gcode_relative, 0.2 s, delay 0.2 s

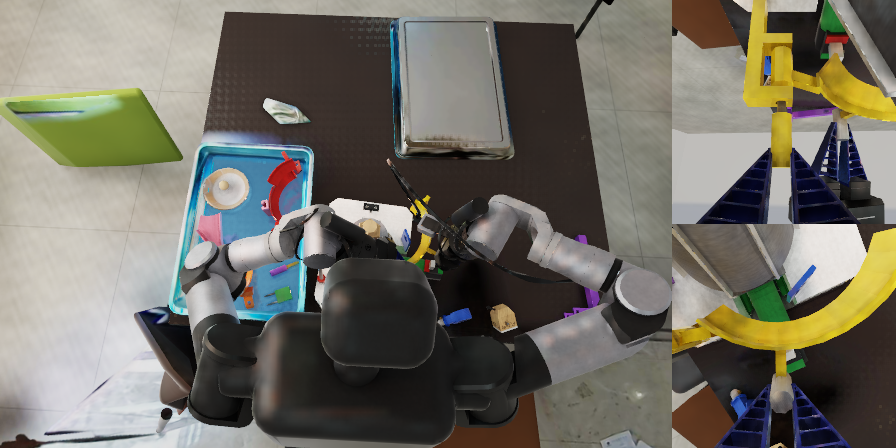R 311 -215 213, 12 24 -96, 88 -48 -1, 18. L 243 -128 256, -8 -70 -71, 99 -11 -1, 17. Camera -47 22 1341, 35 2 -94, 4 -100 -1

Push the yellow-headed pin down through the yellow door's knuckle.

T1 G91 G1 X0.3 Y-0.2 Z0.1 A0.0 B0.0 C0.0 S0.0
T2 G91 G1 X0.0 Y0.5 Z-3.5 A0.0 B0.0 C0.0 S0.0
